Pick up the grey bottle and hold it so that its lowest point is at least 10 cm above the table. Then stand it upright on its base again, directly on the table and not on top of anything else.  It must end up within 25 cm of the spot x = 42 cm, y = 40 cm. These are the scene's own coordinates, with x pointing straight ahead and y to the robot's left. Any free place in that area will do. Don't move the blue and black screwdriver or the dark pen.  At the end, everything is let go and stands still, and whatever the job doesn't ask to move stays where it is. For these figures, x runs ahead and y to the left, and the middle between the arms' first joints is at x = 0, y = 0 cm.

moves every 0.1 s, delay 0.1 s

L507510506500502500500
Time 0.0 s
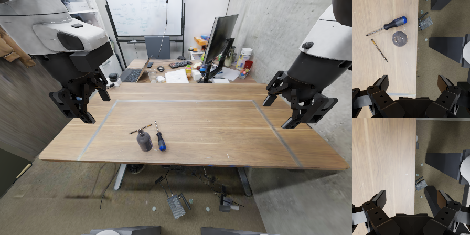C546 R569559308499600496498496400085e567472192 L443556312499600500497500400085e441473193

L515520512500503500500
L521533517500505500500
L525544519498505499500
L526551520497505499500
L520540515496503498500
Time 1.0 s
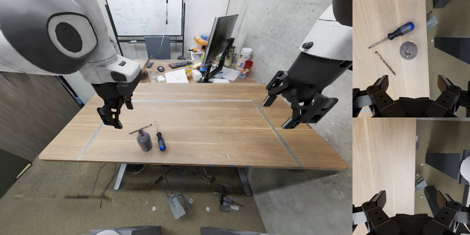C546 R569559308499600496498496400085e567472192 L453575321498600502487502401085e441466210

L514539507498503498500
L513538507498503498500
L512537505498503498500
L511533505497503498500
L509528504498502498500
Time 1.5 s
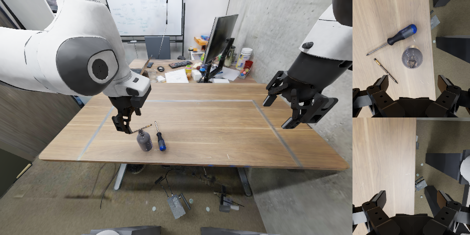C546 R569559308499600496498496400085e567472192 L457586324498600502483501401085e442464220

L508524503498502498500
L507521502498501498500
L506519501498501498500
L506518501
L506518502
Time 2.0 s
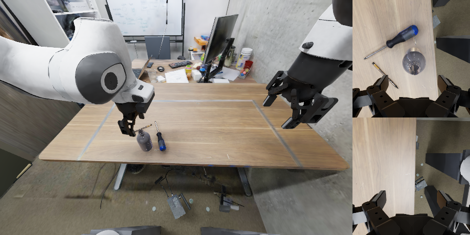C546 R569559308499600496498496400085e567472192 L458591325498600501482501402085e443464227

L506518501
L506515501
L505513500
L505510500
L505509500
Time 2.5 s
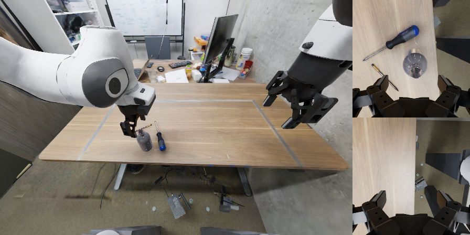C546 R569559308499600496498496400085e567472192 L459594325498600501482501402085e444464230

L505508500
L505508500
L504508500
L502506500
L501503501
hold
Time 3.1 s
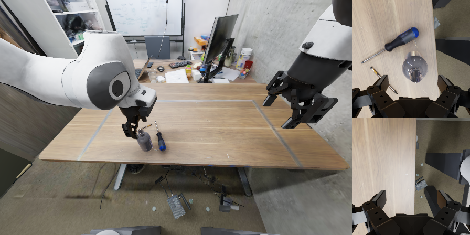C546 R569559308499600496498496400085e567472192 L460596325500600500482500402085e444464232

L500498501
L500497502
L500498501
hold
hold
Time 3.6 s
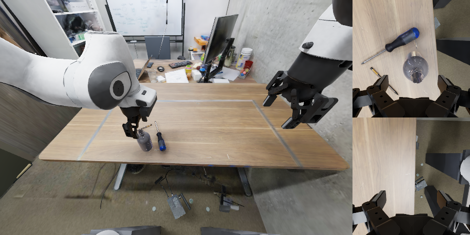C546 R569559308499600496498496400085e567472192 L460597326500600500482500402085e444464233

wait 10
L500505498
L500510497
L500516496
L500521495
L501518497
L501514499
L501509501502500500460
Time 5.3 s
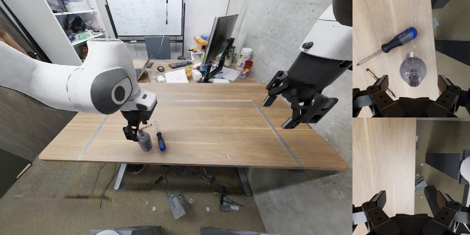C546 R569559308499600496498496400085e567472192 L460600324500600498482498402085e444464235

L502506502502500500460
L501504502502500500460
L501504500501500500460
L501503500501500500460
L501502500500500500460
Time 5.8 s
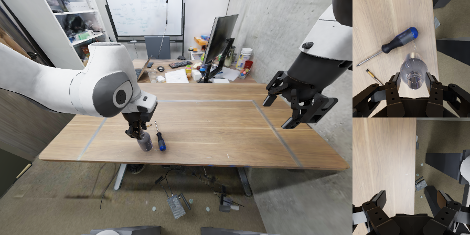C546 R569559308499600496498496400085e567472192 L460601324500600500481500402038e444464236

L500501500500500500468
L500504498499500500474
L500504498499500500477
L500504498499500500477
L500504498499500500477
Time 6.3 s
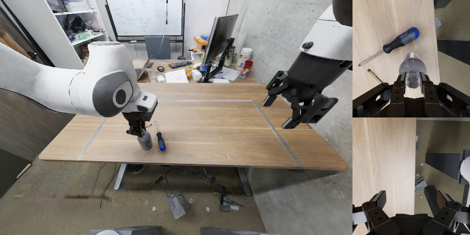C546 R569559308499600496498496400085e567472192 L460601325500600501481501402023e444464235

L500504498
L500504498
L500504498
L500504498
L500497498
L500491498
L499476498
L498461498
L493442499
L489427500
L479420499
L471420498
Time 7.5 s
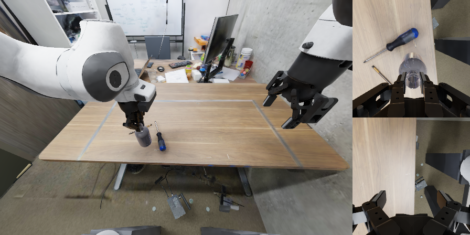C546 R569559308499600496498496400085e567472192 L459589326500600499481499402023e443464228

L467436497
L466452496
L474472495
L482484495
L488491495
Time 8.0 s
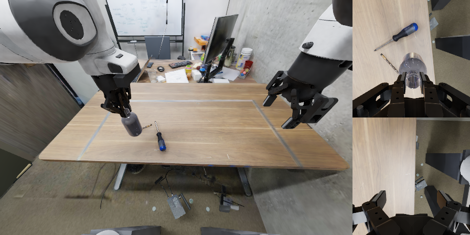C546 R569559308499600496498496400085e567472192 L451572327502600501482501402023e441465215

L491491495
L491491495
L491491495
L491491496
L492492498
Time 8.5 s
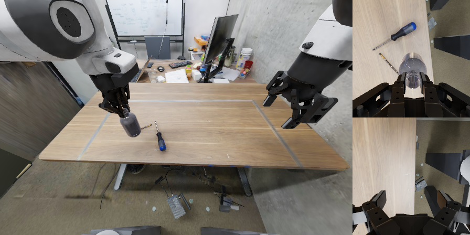C546 R569559308499600496498496400085e567472192 L451571326501600499482500402023e441465215

L495494498
L497497498
hold
hold
L501503499
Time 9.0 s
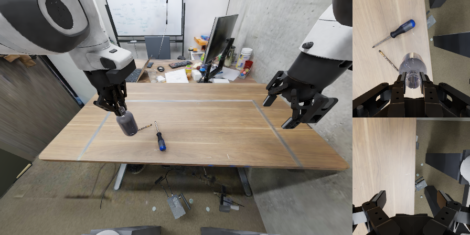C546 R569559308499600496498496400085e567472192 L449569326500600500481500402023e441466213

L501503499
L501503499
L501503499
L501502500
hold
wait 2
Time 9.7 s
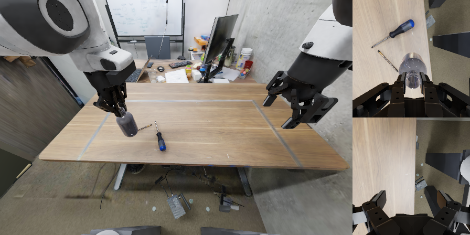C546 R569559308499600496498496400085e567472192 L449569325500600499481499402023e441466213

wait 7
L493507500
L486513500
L480526500
L476538501
L477541501
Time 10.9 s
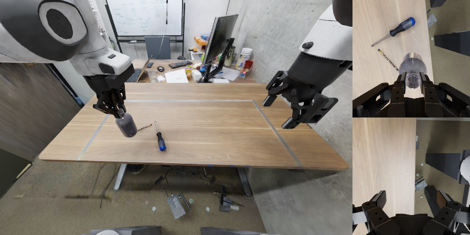C546 R569559308499600496498496400085e567472192 L446572325500600501481501402023e441466214

L481547502
L485550503
L489547504
L491546503
L491544503
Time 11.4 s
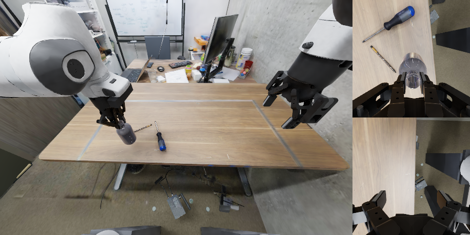C546 R569559308499600496498496400085e567472192 L442588325500600501481501402023e441464222

L492537503
L492531503
L493523503
L493517503
L494512503
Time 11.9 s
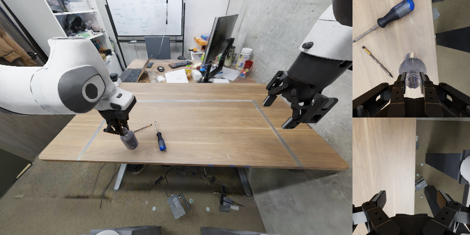C546 R569559308499600496498496400085e567472192 L441599325500600501481501402023e441464232

L494508503
L494506502
L494505502
L494505502499500500532
L494505502499500500532
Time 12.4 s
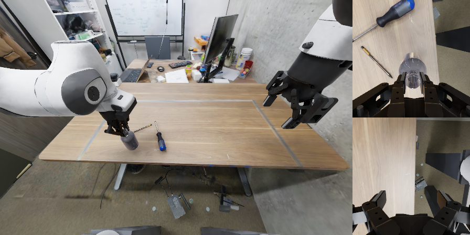C546 R569559308499600496498496400085e567472192 L441600325500600500481500402023e441464234

L496504502500500500532
L498503503500500500525
L500501503500500500514
L501499502
L501498502
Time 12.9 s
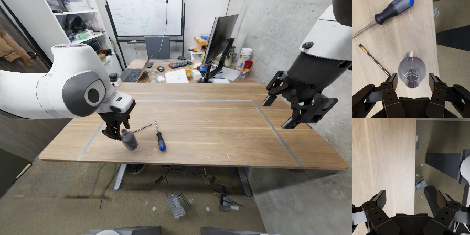C546 R569559308499600496498496400085e567472192 L440602325500600500481500402055e441464236

L501498501
hold
hold
hold
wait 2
L501493499499500500530
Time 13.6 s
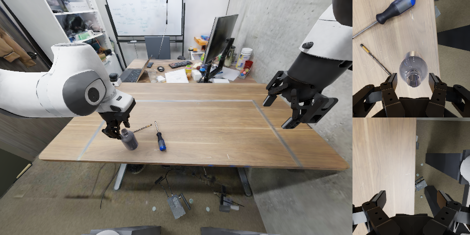C546 R569559308499600496498496400085e567472192 L440601326500600501481501402055e441464236

L501486499499500500530
L501470499500500500529
L501455499500500500518
L501443498501500500506
L501435496
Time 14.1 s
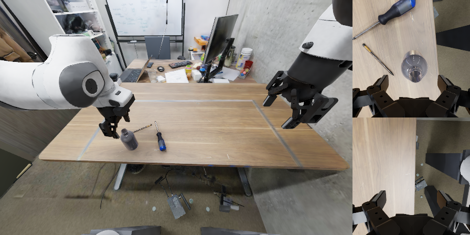C546 R569559308499600496498496400085e567472192 L439596327500600498481498402085e441464233

L501442494
L501451492
L501469492
L501484492
L500493493
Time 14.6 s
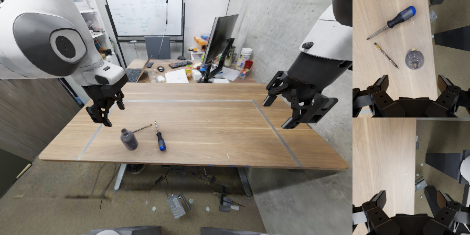C546 R569559308499600496498496400085e567472192 L440579327501600500481500402085e440464220

L500497493
L500497493
L500497493
L500497494
L500497495
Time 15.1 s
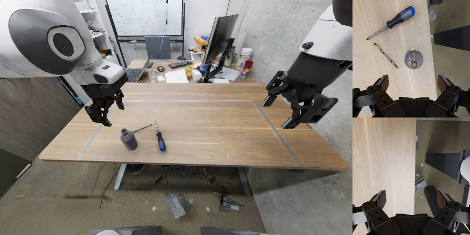C546 R569559308499600496498496400085e567472192 L440578327501600499481499402085e440465219

L500497496
L500498496
L500500497
L500501498
hold
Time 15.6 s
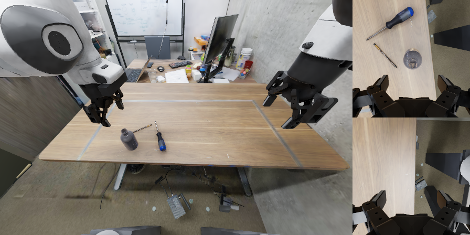C546 R569559308499600496498496400085e567472192 L440577326500600500480500402085e440465217

hold
L500501502
L500500502
L500500502
L500500502
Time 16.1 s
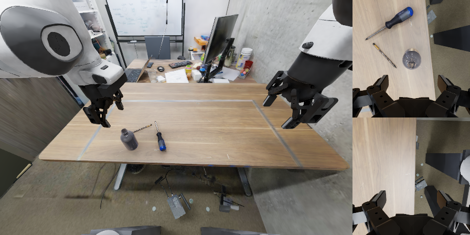C546 R569559308499600496498496400085e567472192 L440577325500600500481500402085e440465217

L500500502
L500500502
L500500502
L500500502
L500500502
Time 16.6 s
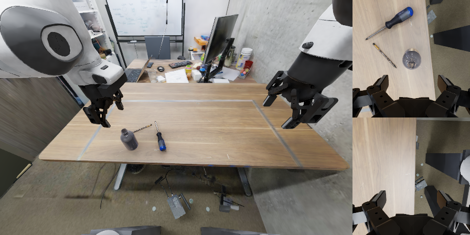C546 R569559308499600496498496400085e567472192 L440577325500600500481500402085e440465217

L500500502
L500500502
L500500502
L500500502
L500500502
